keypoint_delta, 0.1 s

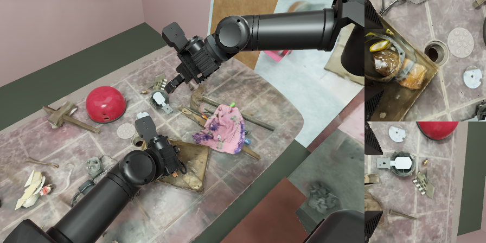R -6 592 571, -25 87 44, 76 -11 64, 92. L -97 737 333, -23 94 26, 87 8 49, 97. Camera 752, 0 83 56, 100 0 0

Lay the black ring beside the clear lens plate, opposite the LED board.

R500500500503499503496500497 L499501500464495482534501521
